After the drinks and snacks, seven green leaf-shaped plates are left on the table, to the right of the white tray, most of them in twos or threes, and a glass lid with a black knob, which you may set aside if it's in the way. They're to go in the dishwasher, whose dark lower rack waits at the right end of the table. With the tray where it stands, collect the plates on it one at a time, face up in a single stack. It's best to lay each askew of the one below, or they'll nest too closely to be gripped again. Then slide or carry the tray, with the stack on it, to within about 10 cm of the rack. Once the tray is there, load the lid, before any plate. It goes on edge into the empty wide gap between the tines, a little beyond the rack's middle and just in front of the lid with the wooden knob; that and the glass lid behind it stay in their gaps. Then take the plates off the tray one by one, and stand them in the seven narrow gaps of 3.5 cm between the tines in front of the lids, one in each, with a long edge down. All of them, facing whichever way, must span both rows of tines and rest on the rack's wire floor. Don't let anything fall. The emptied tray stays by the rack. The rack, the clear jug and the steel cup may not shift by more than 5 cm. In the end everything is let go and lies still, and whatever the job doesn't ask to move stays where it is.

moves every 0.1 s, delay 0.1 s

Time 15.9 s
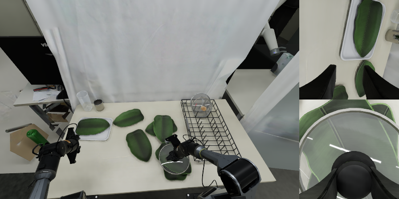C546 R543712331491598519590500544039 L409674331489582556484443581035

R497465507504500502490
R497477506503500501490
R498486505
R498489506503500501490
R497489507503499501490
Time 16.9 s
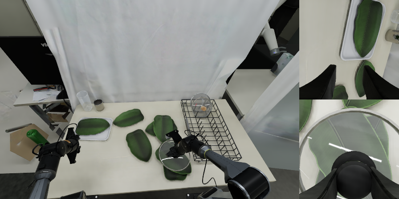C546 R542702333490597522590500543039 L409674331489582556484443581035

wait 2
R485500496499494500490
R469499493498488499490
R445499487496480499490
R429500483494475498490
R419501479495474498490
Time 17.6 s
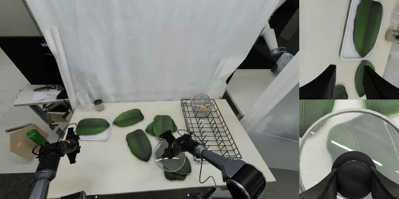C546 R531700331487597519582500557039 L409674331489582556484443581035

R416502477495474498490
R415502475497476499490
R416503475498478500490
R416504475499480501490
R416505475500481501490
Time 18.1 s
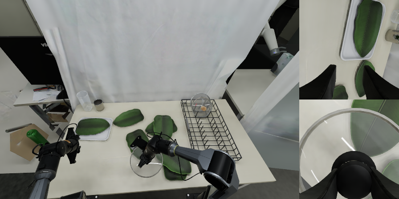C546 R492700322482598511554500584039 L409674331489582556484443581035

R418512475501482502490
R419519475502483503490
R440535481501488502490
R459547488501493501490
R480547495501497501490
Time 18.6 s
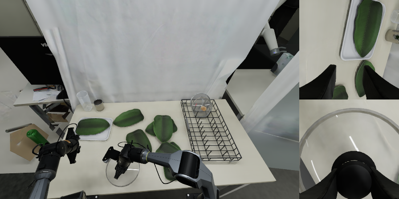C546 R464709312478597508534500594039 L409674331489582556484443581035

R490541500
R495528502
R498521502
R499514501
R500509501
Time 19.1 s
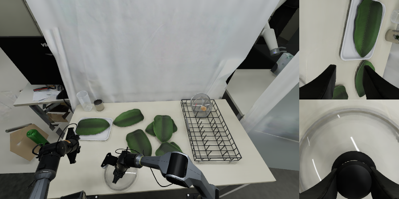C546 R462720312477597509533499594039 L409674331489582556484443581035

R501506501500501500514
R502506500500501500511
R502506500499501500521
R502506500499501500512
R503507499499501499507
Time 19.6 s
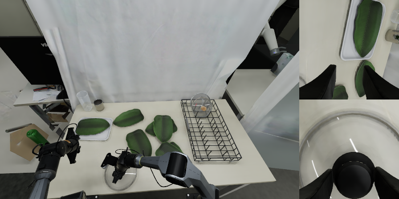C546 R461720312476597509533499594058 L409674331489582556484443581035

R503507499
R503506499
R504506499
R503506498
R503505499
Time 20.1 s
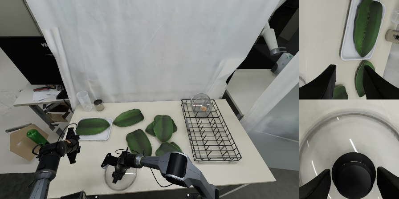C546 R461721312476597509533499594061 L409674331489582556484443581035

R501504499
R501503499
R501502499
hold
hold
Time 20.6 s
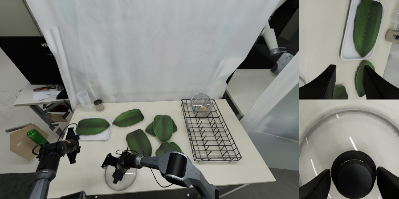C546 R462722312477597509533499594061 L409674331489582556484443581035

hold
R502489500
R503478499
R512462499500500499500
R520448500499502499500
R541445506498506497500 L509503499498509504500
R562450513496510494500 L519505498496517507500
R578461518495514493500 L533510495494530512500
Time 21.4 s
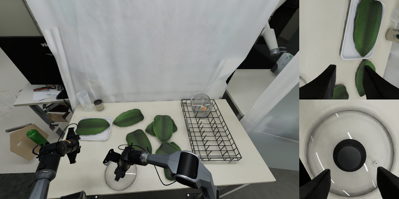C546 R469707313478597509537500593061 L411674332490582556488443581035

R585468519495516492500 L541514492492539517500
R586473519496518493500 L546517490492545520500
R587475519496519494500 L547519488492547521500
R586477519498521496500 L546520488493548521500
R587478519499523497500 L546521488494548521500
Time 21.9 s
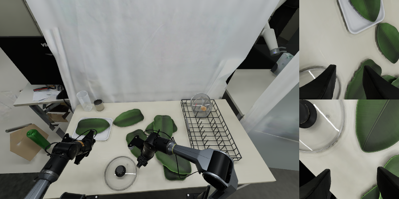C546 R502695322488599507559501581061 L429677330503585553544452575035

R586478519500525498500 L546522488496549522500
R587478518501526498500 L546522488498549522500
R587478518503528498500 L546521488500549522500
R587478518505529498500 L547519490502549522500
R588478518507530498500 L548518490505549521495
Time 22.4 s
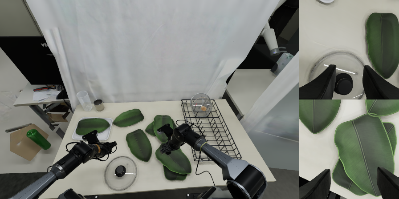C546 R539685333493599514588500547061 L450685325513589543595476522035

R588478518509531498500 L550516492507549520495
R588478517510532497500 L552513493509549519500
R587478516511532497500 L553513493510549519500
R587477516513532497500 L554513492512548519500
R587474519516532497500 L555514491513548519500
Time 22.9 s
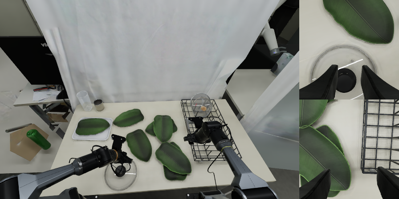C546 R571679340502597525600496505061 L469690322517590541592500461031

R587470520518530496500 L556514491514548518500
R588468520519529495500 L557514491515549518500
R583470519518525495500 L558514490517549517495
R577473518517523496500 L559514490518549517495
R561479514514517497500 L560515489519548517500
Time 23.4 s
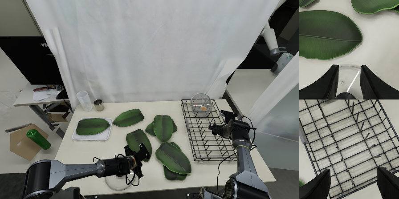C546 R606669347521589541592497461061 L491695319523587544545530416027

R548482511511513497500 L561516489520547517500
R528487507507506497500 L563519488521547517500
R514491505504502498500 L564521488522546516500
R506494503 L562529492521542515500
R504495503 L559536495520538514500
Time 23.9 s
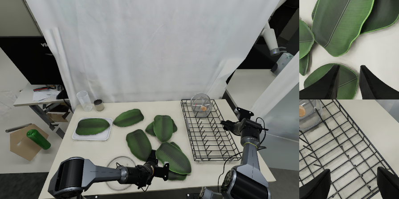C546 R620666351528583547585501448061 L518703315534581548473558423026

R504494503 L543539501514526509500
R503494503 L529539505508515505500
R503496502 L517532505503506502500
R502498501 L510525506
L505515504
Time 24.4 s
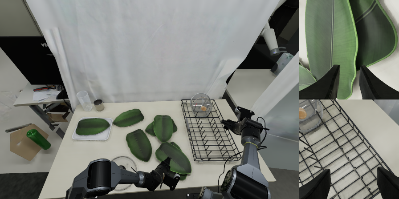C546 R620665351529583548586500449061 L530716316539578549452562438026

L502509503
L502505501
L502504500
L501504500
L501504499
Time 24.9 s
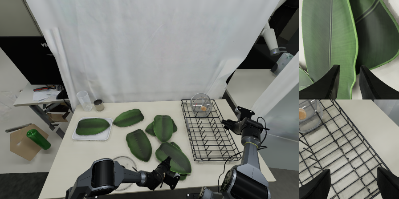C546 R620664351529583548586500449061 L531719318539578549452562438026

L500503499
L500502500
hold
hold
hold
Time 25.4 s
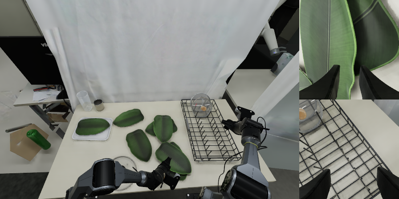C546 R620664351529583548586500449061 L531719318538578549452562438026

hold
L501506501499501500500
L502511503499502501500
L503515504
L503515505
L505509507
L507505509
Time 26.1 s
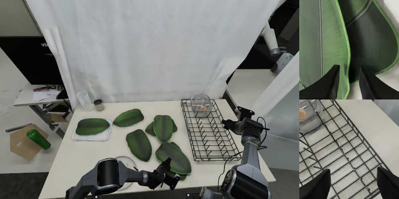C546 R620664351529583548586500449061 L532724318539579547450561439026

L507501509
L506501510501500499500
L505500508
L504500507
L503501505
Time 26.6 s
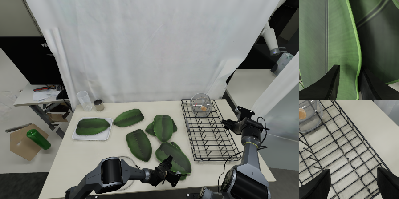C546 R620664351529583548586500449061 L534725322540578548451562439026

L502502503
L501504502499500501474
L500505501499500501474
L500504500500500501487
L497507499499500502489
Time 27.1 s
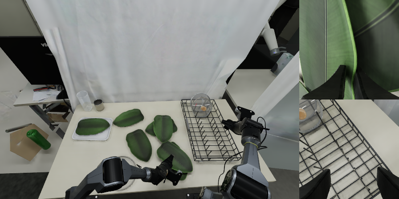C546 R620664351529583548586500449061 L536725323541577548452563439011

L494503499499500502490
L494498499499500502490
L496488501
L497480503499500502491
L500470506500499501492
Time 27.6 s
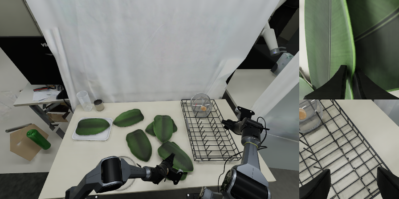C546 R620664351529583548586500449061 L538720324542577548451564441006

L501464508499498501494
L499461506
L495459503498498502500
L496457502
L499454502
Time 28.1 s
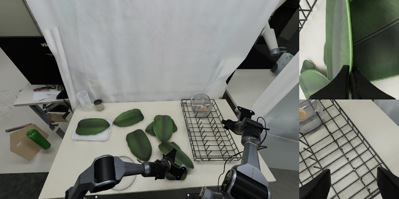C546 R620664351529583548586500449061 L538709326539579548450561439003

L500465502
L501477501
L501485501
L501488501
L501488501
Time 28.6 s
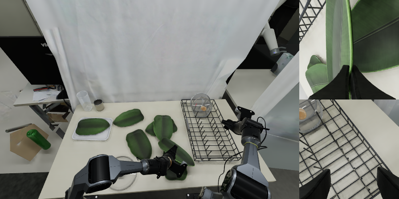C546 R620664351529583548586500449061 L537702327538579548450561439003

L501487501
L501488501
L501491501
L501496500
hold
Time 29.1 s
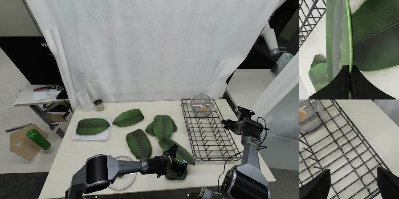C546 R620664351529583548586500449061 L538699327539578548451562439003

hold
hold
L486500506499494501498
L472499512497489502498
L450498522495479504498
L433500530494472505498
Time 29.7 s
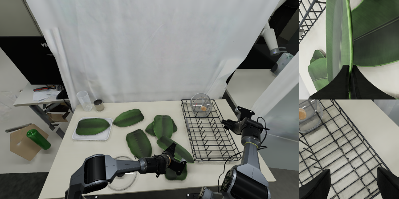C546 R620664351529583548586500449061 L534698329536579550455562435003

L423502533494468506498
L419504533494466506498
L418505533495466506498
L419505532496466506498
L419504532497466506498
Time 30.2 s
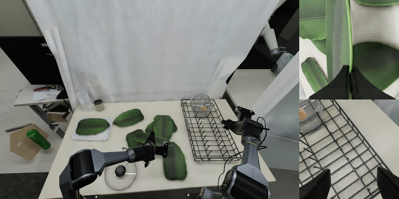C546 R620664351529583548586500449061 L504696342508584554484555418003

L418504531498466506498
L417504531499465506498
L416504531500465506498
L416504531501465506498
L415504531502466507498
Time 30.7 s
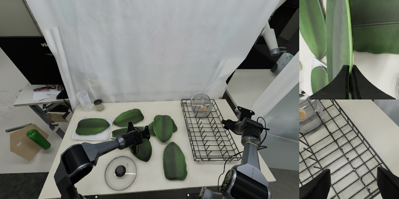C546 R620664351529583548586500449061 L468696358476584548527554420003

L414503533504467508498
L414504535505467508498
L415505536507468508498
L415507536508469509498
L419514537510471508498
